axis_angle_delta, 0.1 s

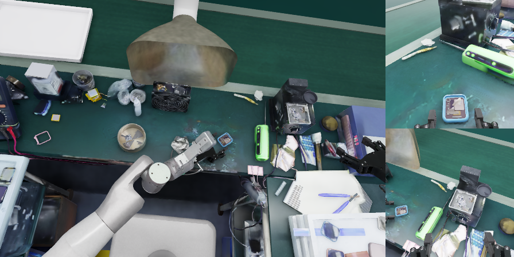R 359 -424 289, 75 33 -58, 42 -91 2, 70. L 430 -142 29, 58 -74 -34, -78 -62 0, 52. Camera 148 15 847, 37 -8 -93, 6 -99 11

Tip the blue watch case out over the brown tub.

left position: 0.6 -0.9 -0.5; rotation: -0.70 0.65 -0.31 0.5; gripper: 5.2
